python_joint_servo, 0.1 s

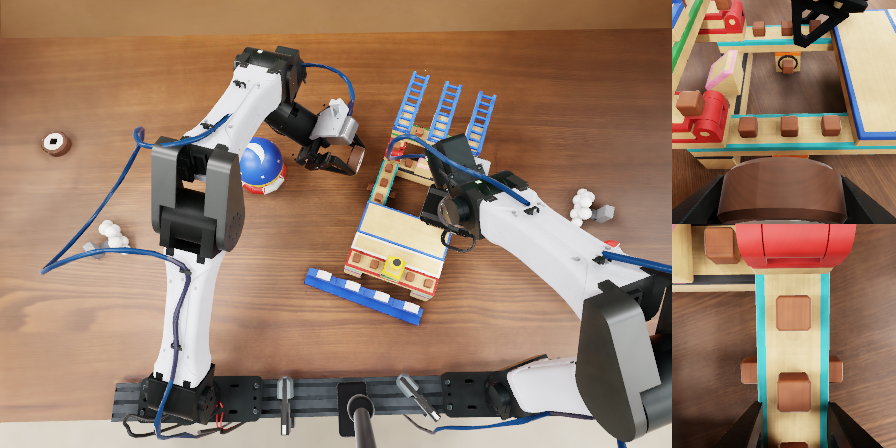R joints 19 94 52 -35 11 38, 309 -182 53, 27 -12 -96, -36 -93 1, 31. L joints -16 145 122 -77 58 101, 400 -11 98, -32 -80 -51, -93 37 0, 51. Camera 61 29 780, 30 -1 -95, -2 -100 0
right.servo_j([0.323, 1.634, 0.910, -0.613, 0.190, 0.661])
right.gripper.move(0.031)
left.servo_j([-0.273, 2.530, 2.134, -1.351, 1.011, 1.766])
left.gripper.move(0.051)

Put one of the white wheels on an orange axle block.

right.servo_j([0.273, 1.552, 0.875, -0.596, 0.178, 0.611])
right.gripper.move(0.000)
left.gripper.move(0.010)
